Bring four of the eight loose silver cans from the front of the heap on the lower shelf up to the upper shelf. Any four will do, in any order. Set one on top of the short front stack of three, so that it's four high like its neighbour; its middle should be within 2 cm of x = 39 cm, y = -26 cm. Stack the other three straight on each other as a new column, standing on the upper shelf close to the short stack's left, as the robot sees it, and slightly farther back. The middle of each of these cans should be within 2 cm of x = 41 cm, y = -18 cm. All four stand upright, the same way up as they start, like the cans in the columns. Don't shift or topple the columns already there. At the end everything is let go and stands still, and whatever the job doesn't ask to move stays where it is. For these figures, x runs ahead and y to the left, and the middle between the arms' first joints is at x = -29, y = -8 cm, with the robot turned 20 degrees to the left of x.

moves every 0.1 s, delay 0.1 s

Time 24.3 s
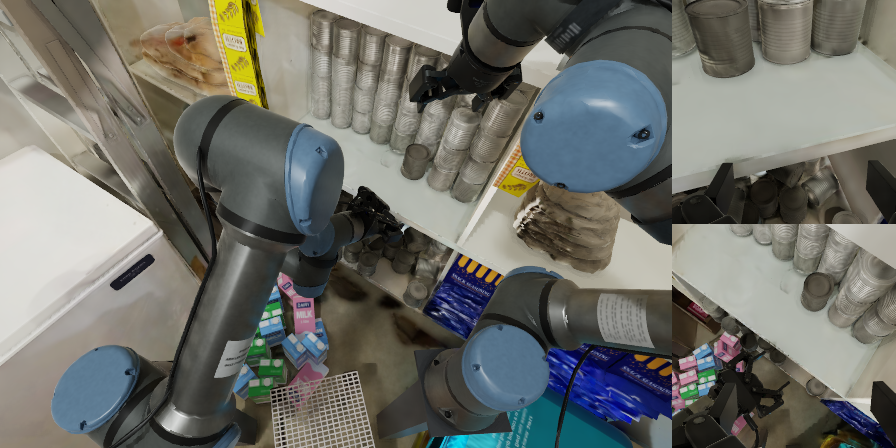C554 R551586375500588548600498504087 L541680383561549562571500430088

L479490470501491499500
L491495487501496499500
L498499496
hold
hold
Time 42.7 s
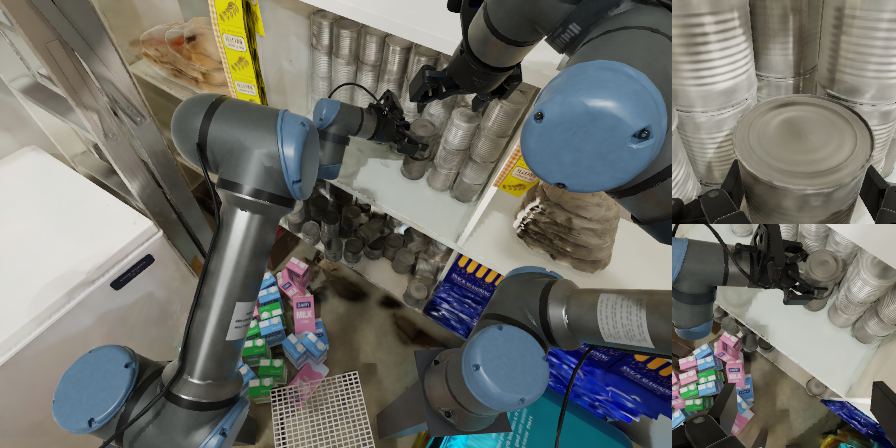C554 R551586375500588548600498504087 L571657439591538517519499402075

L502502500
L501503500
L502502501
L501502501
L502502501
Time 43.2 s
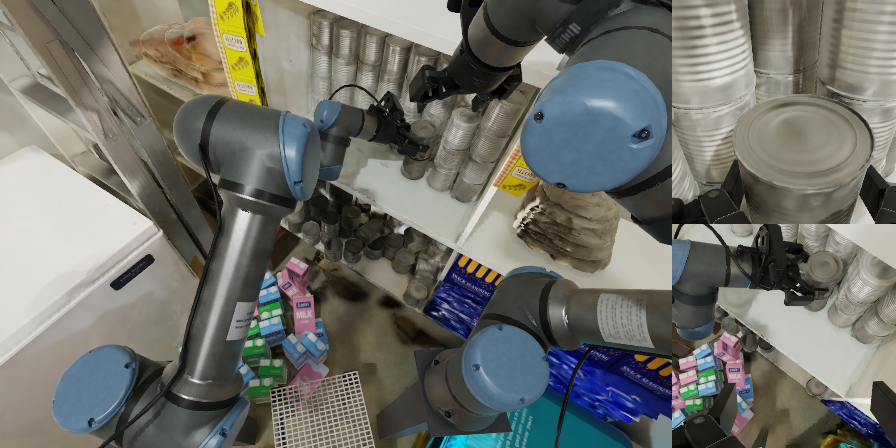C554 R551586375500588548600498504087 L571658439591538518519499402075

L501503500
L502502501
L501502501
hold
hold
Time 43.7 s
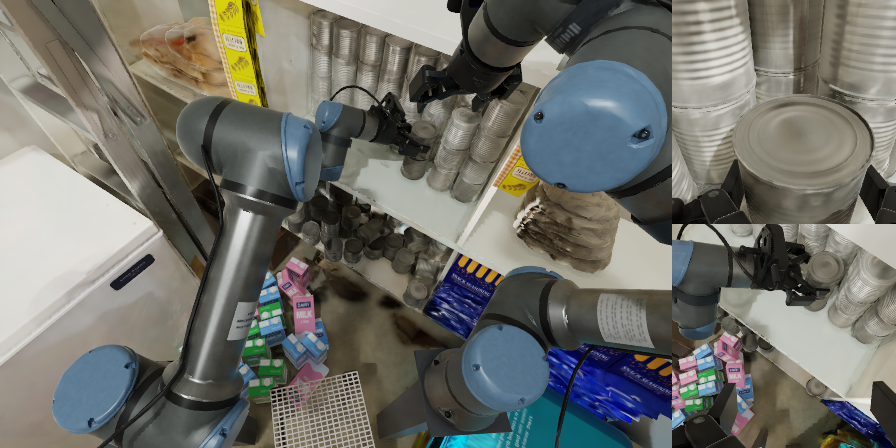C554 R551586375500588548600498504087 L572659440591538517519499402075

hold
hold
L500500500500500500514
L500500500500500500514
L495497499500500500514
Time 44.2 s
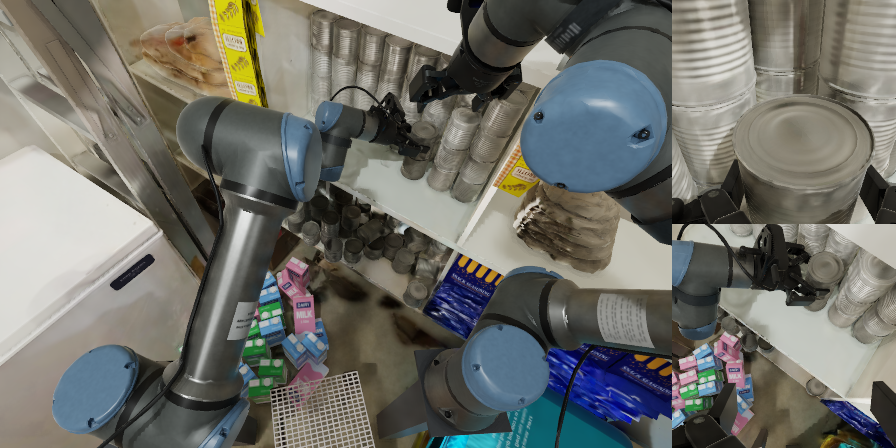C554 R551586375500588548600498504087 L572659440591538518519499402083

L490495497500500500511
L485492496
L485491497
L486491498
L486491497
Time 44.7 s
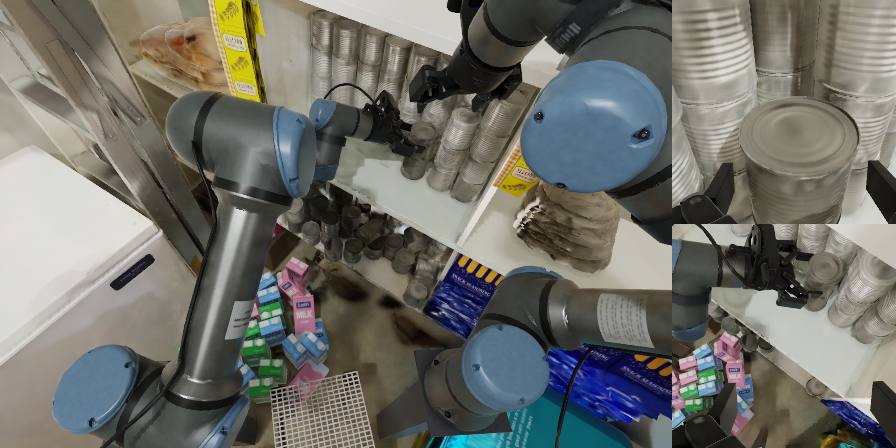C554 R551586375500588548600498504087 L566656438591538518519500402088

L486490497
L486489497
L487489498
L487489498
L487488497
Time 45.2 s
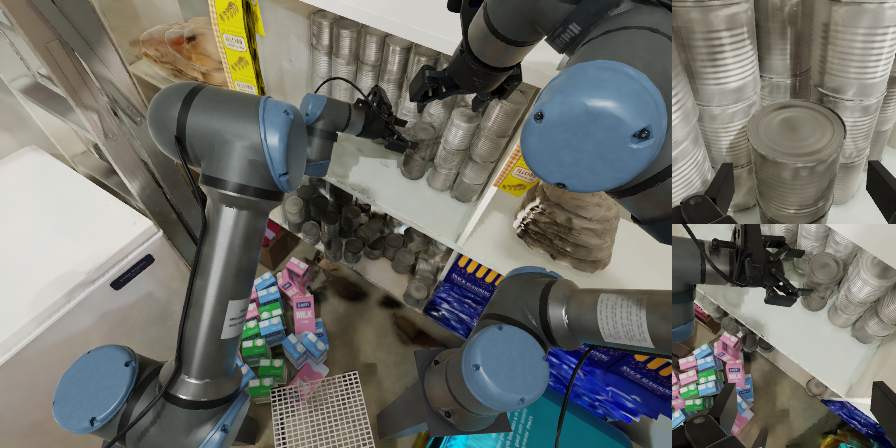C554 R551586375500588548600498504087 L561651437591538518519500402088

L487488497
L492492498
L496496500
hold
hold
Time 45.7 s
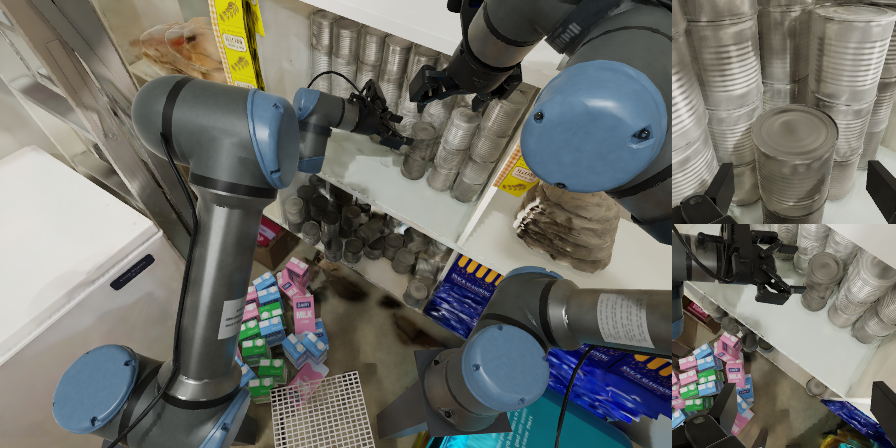C554 R551586375500588548600498504087 L558649437591538518519499402088

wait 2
L493506499
L476524494500498499500
L452548485501497499500
L432567472500495498500
L422572458500495498500
L421566445500494497500
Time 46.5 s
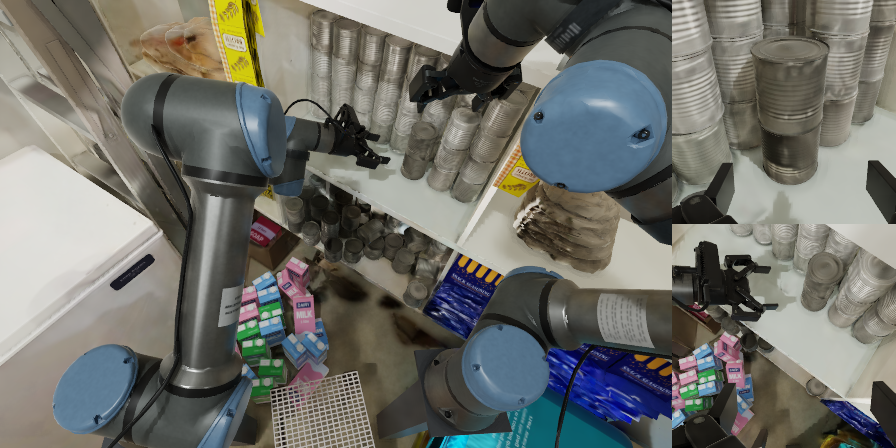C554 R551586375500588548600498504087 L533672426591535523525500403088

L428553438501494497500
L440537437501494497500
L457522447500495498500
L474512464500497499500
L489505483
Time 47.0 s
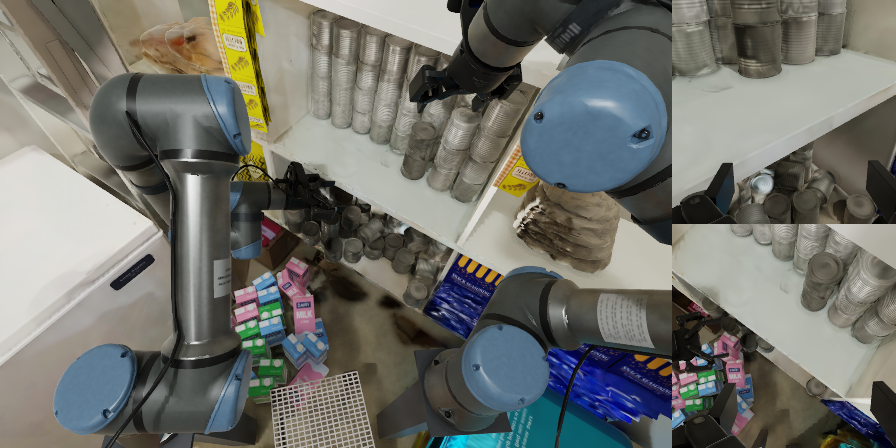C554 R551586375500588548600498504087 L511684405590532530532500405088

L497502495
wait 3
L500505503
L499518511499498501500
L497538524499495502500
L496560534498492503500
